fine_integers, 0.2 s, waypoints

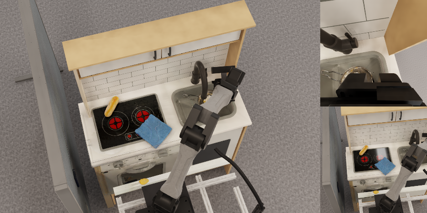R 386 -354 4, 52 -10 -85, -19 -98 0, 5. Camera -424 135 1727, 44 -13 -89, -27 -96 0
38624,-35417,420,29603,-2823,8448,455

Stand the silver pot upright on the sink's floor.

38538,-34426,-3467,29636,-3189,7896,0
